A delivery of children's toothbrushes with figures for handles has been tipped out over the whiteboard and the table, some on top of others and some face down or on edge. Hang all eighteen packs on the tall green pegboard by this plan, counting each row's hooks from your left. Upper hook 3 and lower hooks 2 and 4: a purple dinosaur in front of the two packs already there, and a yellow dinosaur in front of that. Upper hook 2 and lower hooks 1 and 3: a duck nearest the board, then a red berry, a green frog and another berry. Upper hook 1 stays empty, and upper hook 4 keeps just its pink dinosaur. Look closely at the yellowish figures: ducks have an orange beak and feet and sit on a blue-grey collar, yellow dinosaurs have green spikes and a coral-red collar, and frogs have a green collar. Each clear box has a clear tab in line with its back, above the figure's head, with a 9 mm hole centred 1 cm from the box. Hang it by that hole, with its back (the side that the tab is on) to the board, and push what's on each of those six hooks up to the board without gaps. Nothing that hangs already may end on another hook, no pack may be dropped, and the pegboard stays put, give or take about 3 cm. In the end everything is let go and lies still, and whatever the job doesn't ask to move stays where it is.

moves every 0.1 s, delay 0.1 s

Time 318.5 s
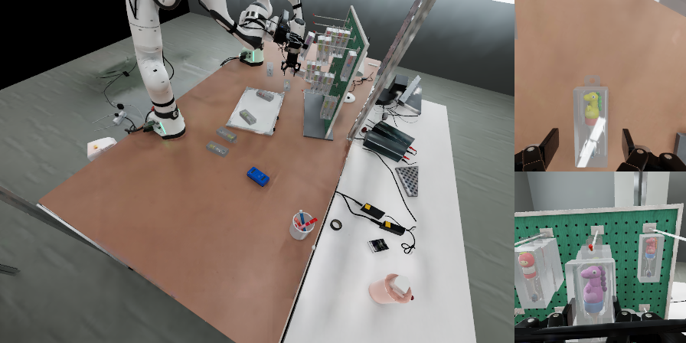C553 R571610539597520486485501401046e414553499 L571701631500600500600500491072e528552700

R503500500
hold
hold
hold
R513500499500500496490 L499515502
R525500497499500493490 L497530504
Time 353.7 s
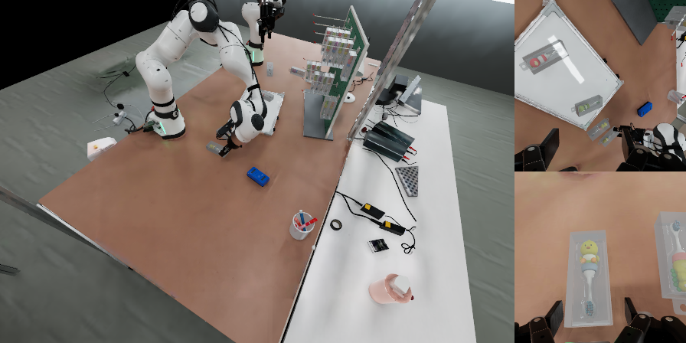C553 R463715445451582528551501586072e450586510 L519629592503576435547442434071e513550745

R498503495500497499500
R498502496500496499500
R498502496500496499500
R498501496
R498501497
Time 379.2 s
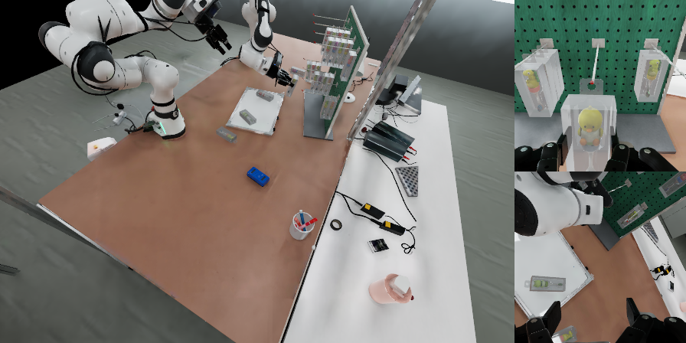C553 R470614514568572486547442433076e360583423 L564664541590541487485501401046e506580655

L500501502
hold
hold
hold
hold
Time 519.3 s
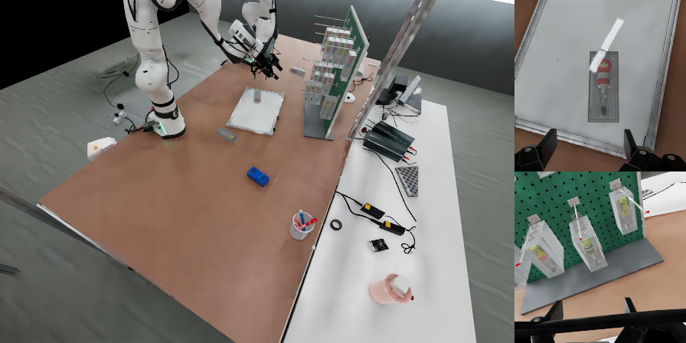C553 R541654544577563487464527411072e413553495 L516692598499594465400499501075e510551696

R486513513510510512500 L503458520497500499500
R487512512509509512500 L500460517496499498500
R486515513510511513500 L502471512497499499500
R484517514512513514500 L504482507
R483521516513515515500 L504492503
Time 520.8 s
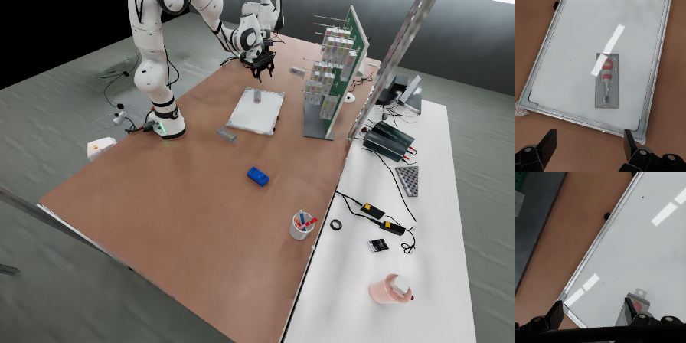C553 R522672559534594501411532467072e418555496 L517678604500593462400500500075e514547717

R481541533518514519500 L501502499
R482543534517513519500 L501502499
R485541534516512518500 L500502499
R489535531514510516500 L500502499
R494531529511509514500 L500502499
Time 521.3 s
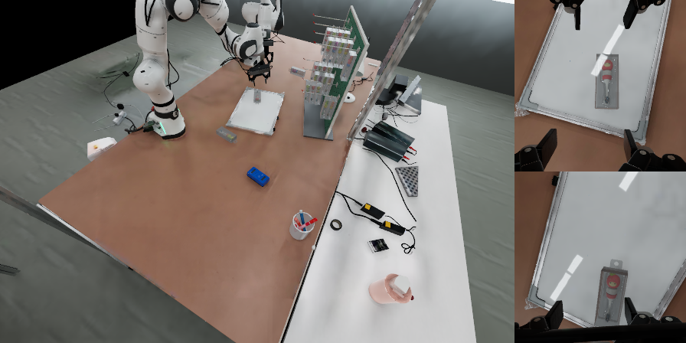C553 R514685566516598513402517487072e425558495 L517678604500593462400500500075e514547717

R498526526509508512500 L500502499
R500523525508507510500 L500502499
R500520524507505509500 L500502499
R500517523506504508500 L500502499
R500515522506504508500
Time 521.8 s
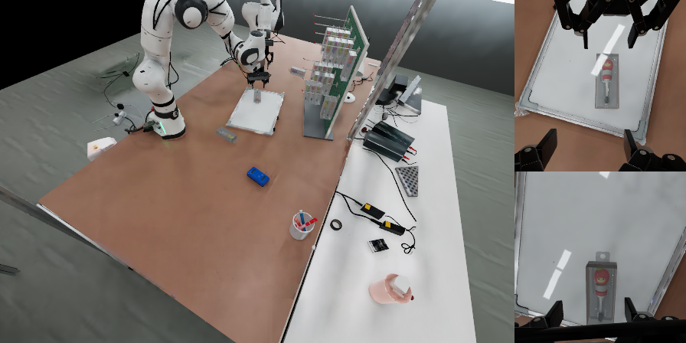C553 R512693569508598518400509495072e432563495 L517678604500593463400500500075e514547717

R500514521506504508500
R499514521506504508500
R499515521505503508500
R499512519505503507500
R500510518504502506500
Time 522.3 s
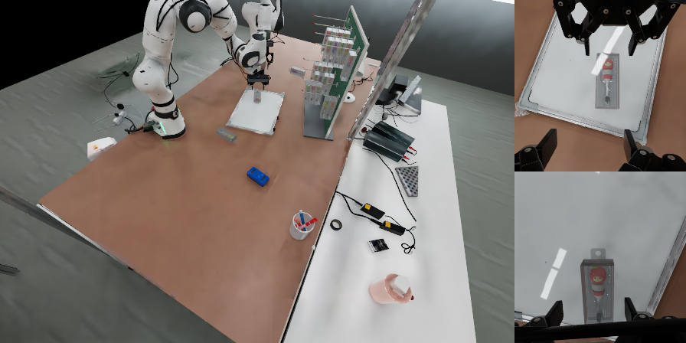C553 R511696571504598521400505499072e435565494 L517679604500593463400500500075e514547716

R500507517504501505500
R500506516504501505500
R500505516504501505500
R500505516503501505500
R500505513503500504500
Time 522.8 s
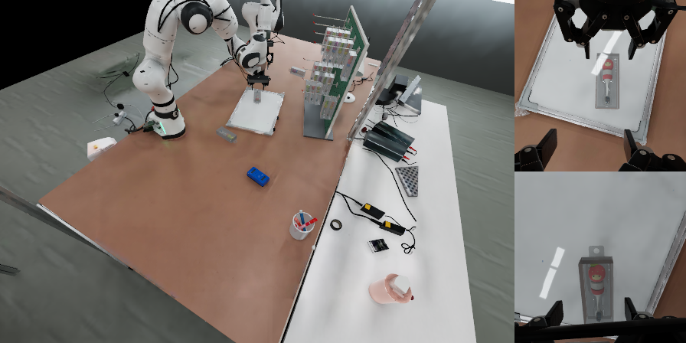C553 R511697573503597522400503501072e436566494 L517679604500593463400500500075e514547716

R500505509502499503500
R500504505
hold
hold
R499497498
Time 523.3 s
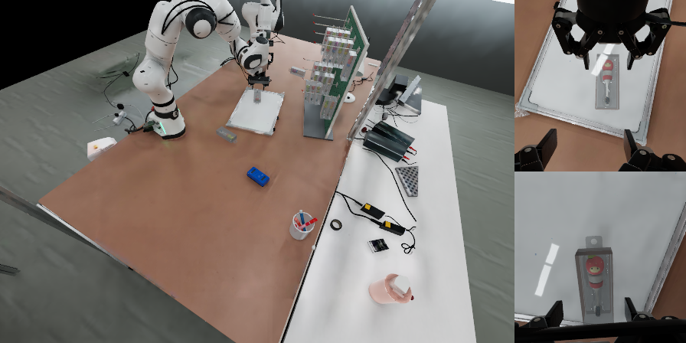C553 R511699576500597525400499501072e439569494 L517678604500593462400500500075e514547716

R499497498
R498497497
R499498497
R499498497
R499498497
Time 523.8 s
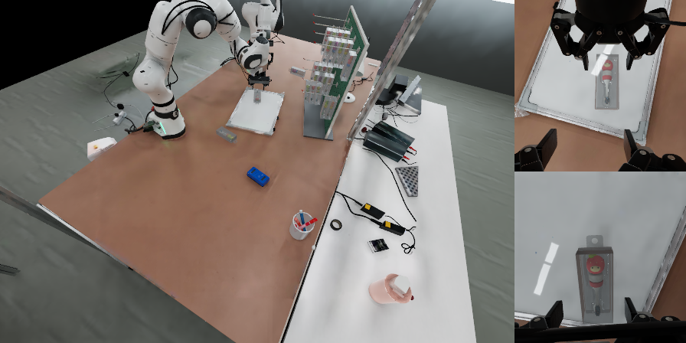C553 R512699576499597525400499500072e439569494 L517678604500593462400500500075e514547716

R499498497
R499498497
R498498497
R498499497
R498499497
R498500498
R498501498
R498501498
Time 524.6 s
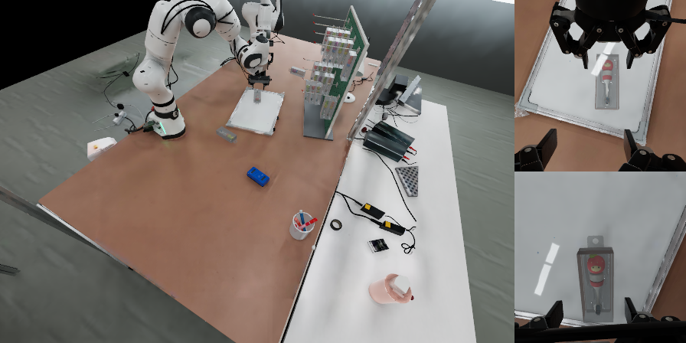C553 R512698576500597525400500500072e439569494 L517678604500593462400500500075e514547716

R499501498
hold
hold
hold
hold
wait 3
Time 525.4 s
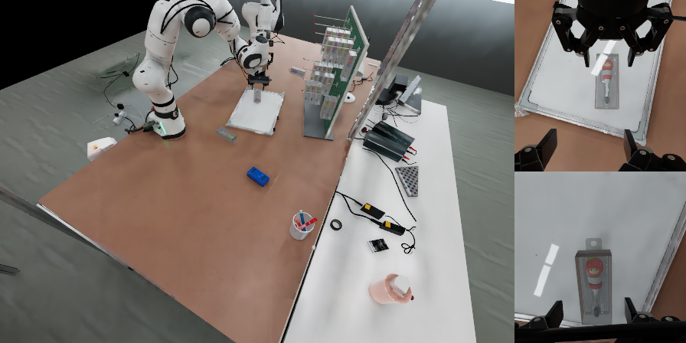C553 R511698575500597524400499500072e439569495 L517679604500593463400500500075e514547716

R501514505
R502524509500501500500
R502532512
R503535515
R503535517
R505531516
R508527514
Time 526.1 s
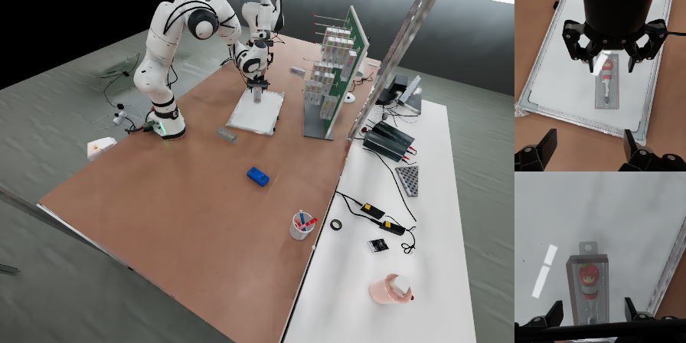C553 R509705576499597524400499500072e441571496 L517679604500593462400500500075e514547716

R510522514
R511520513
R510517513
R510517513
R509518513
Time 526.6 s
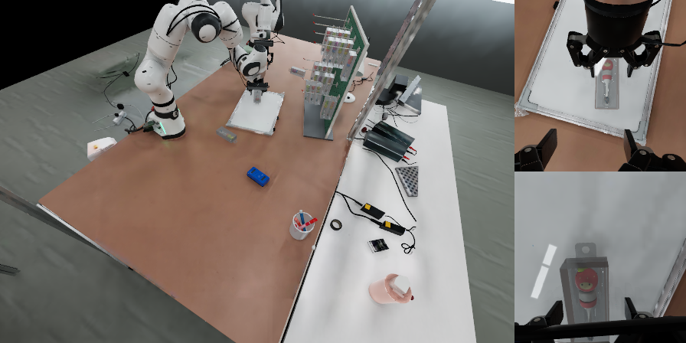C553 R509710577499597524400499500072e444574498 L517679604500593462400500500075e514547716

R509519513
R509517513
R509515512
R509513512
R509511511
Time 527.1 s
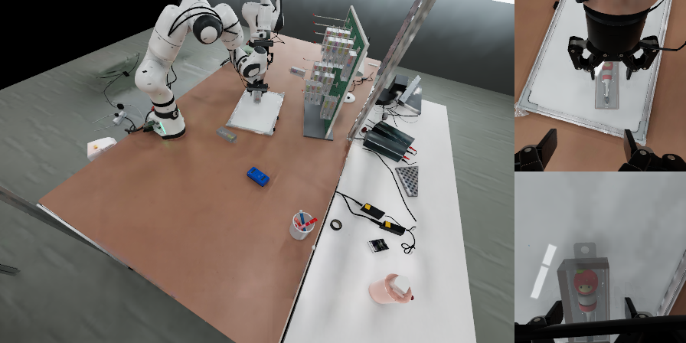C553 R509712577499597524400499500072e445576499 L517679604500593462400500500075e514547716

R508511511
R507510510
R505508508
R503505504
R502501501500500499460
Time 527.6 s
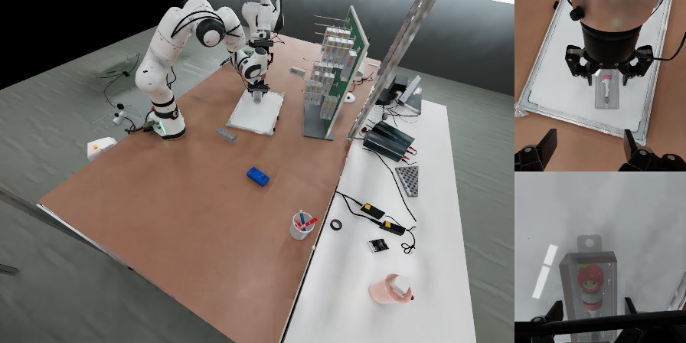C553 R511715580500597524400499501072e447578500 L517679604500593462400500500075e514547716

R501498498500500499460
R499496498500500499460
R498496498500500500460
R497497497499500500460
R497497497499500500460
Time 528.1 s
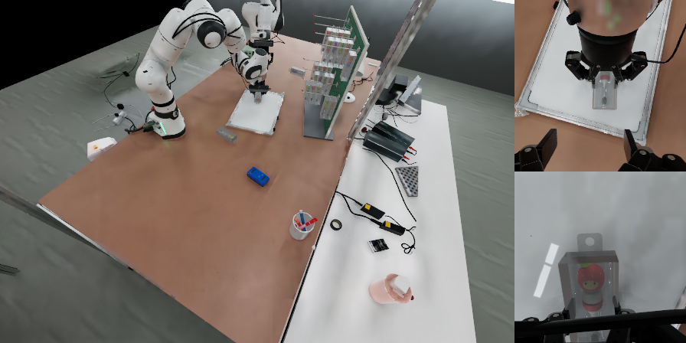C553 R512716581500597525400500501046e448580500 L517679604500593462400500500075e514547716

R497497497499500500460
R497497497
R497497497
R497497497
R496498497
R496498497
R497499498
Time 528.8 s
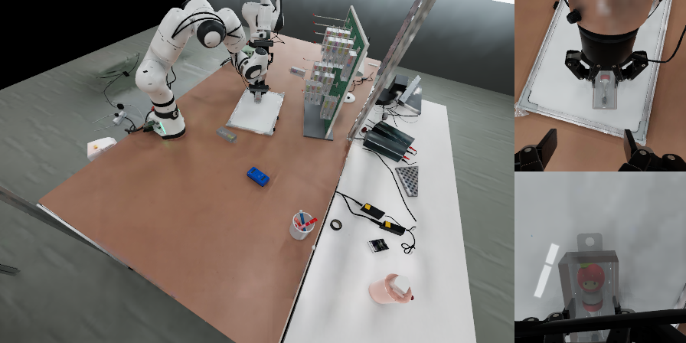C553 R512715581501597524400500501046e447579500 L517679604500593462400500500075e514547716

R498500498
hold
hold
hold
hold
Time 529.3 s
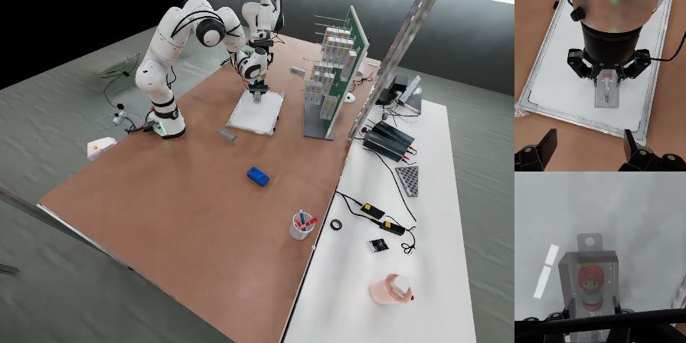C553 R511715580501597524400500501046e446578500 L517679604500593462400500500075e514547716

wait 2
R501485501
R501470501
R504458497498495495490
R507450492496490490490
R511450484493486486490
R513455476491484484490
R515461472488483484490
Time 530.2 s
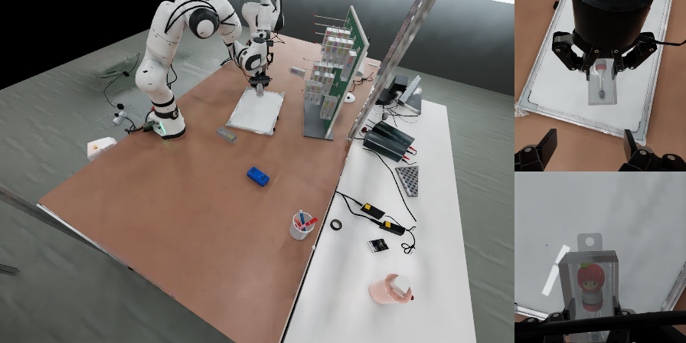C553 R515701579509598519401511493046e440571500 L517679604500593462400500500075e514547716

R518465469486482485490
R519469470485482486490
R520470473484482486490
R521472475484482487490
R520474475483481487490
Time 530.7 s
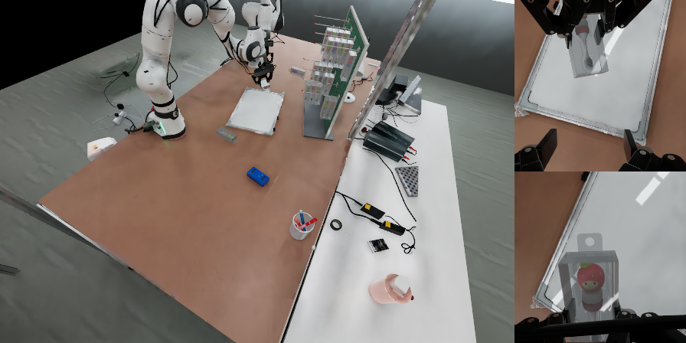C553 R523687568526596505408526471046e431563500 L517679604500593462400500500075e514547716

R520476476483481488490
R520478477483481489490
R520479478483481489490
R520481479483480489490
R520482480483480489490
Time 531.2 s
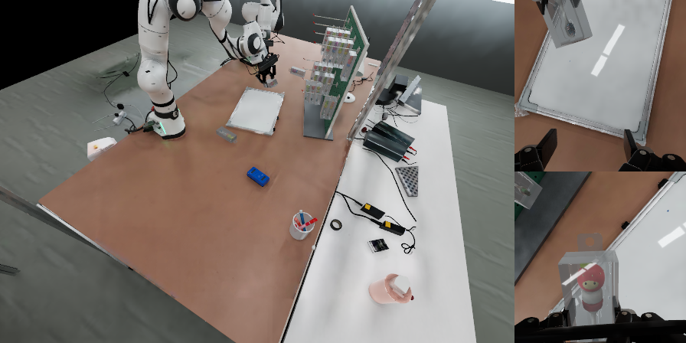C553 R531678559543590492421532447046e426560500 L517678604500593462400500500075e514547716

R519484481482480490490
R519486482483480490490
R518487483483480490490
R518489484483479489490
R518490486484479489490
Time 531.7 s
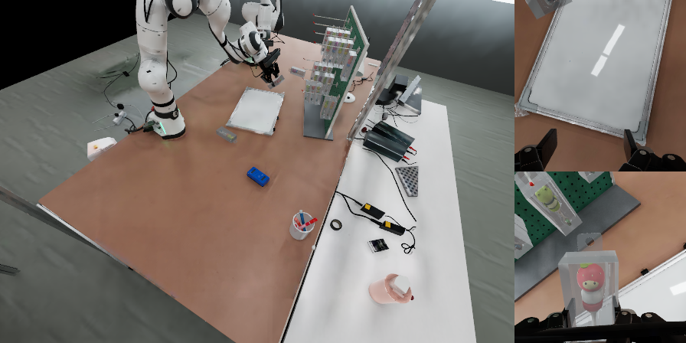C553 R540672550559579484440529425046e424558500 L517678604500593462400500500075e514547716

R517493489485480489490
R517495491486481489490
R517497493486482489490
R518499494486482489490
R520502496486484488490
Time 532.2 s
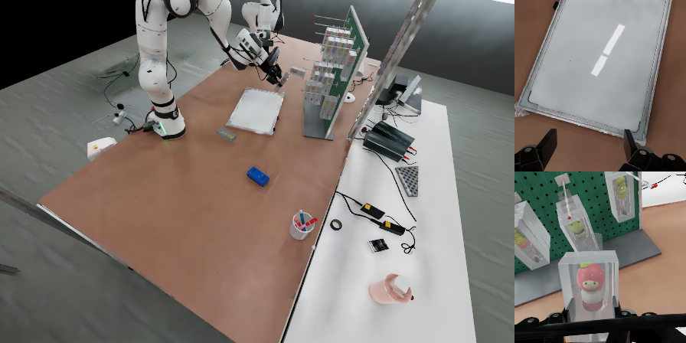C553 R548667543575564483464519409046e424558499 L517679604500593462400500500075e514547716

R523506497485485488490
R526510499486488490490
R526513501488492492490
R527514504490494494490
R526514507492495495490
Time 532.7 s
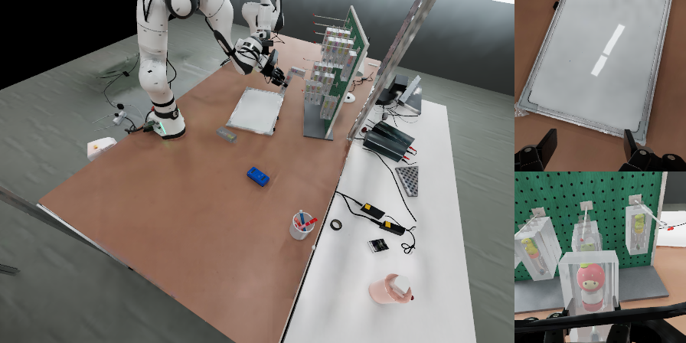C553 R555664539587548486481506402046e425559500 L517678604500593462400500500075e514547716

R523514508494496496490
R521515508496497498490
R519516507498498500490
R518517507
R518517506
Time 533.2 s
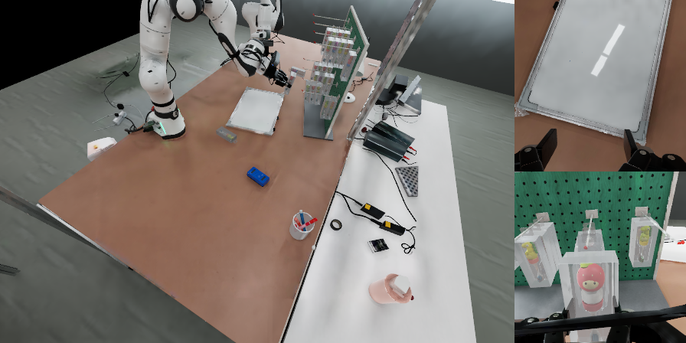C553 R560665539589543485483501401046e429562501 L517678604500593462400500500075e514547716

R517518507
R514517507
R511517507
R509516507
R508515507
